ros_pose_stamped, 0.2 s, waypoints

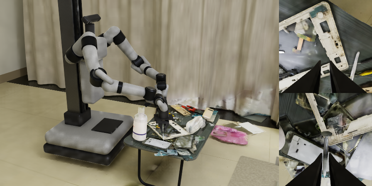R 533 -213 69, -1 1 -100, 93 36 0, 12. L 463 7 57, 4 1 -100, -34 94 0, 16. Camera 930 -1646 835, -33 88 -34, 94 35 0
right_pose: {position: {x: 0.5328, y: -0.2125, z: 0.0690}, orientation: {x: -0.565, y: -0.825, z: -0.002, w: 0.006}}
right_gripper: {position: 0.0117}
left_pose: {position: {x: 0.4634, y: 0.0068, z: 0.0567}, orientation: {x: -0.171, y: 0.985, z: 0.003, w: 0.018}}
left_gripper: {position: 0.0157}

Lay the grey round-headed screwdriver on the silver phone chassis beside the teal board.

right_pose: {position: {x: 0.5323, y: -0.2442, z: 0.0660}, orientation: {x: -0.564, y: -0.826, z: 0.002, w: 0.001}}
right_gripper: {position: 0.0000}
left_pose: {position: {x: 0.4590, y: -0.0191, z: 0.0466}, orientation: {x: -0.153, y: 0.988, z: -0.001, w: 0.005}}
left_gripper: {position: 0.0154}
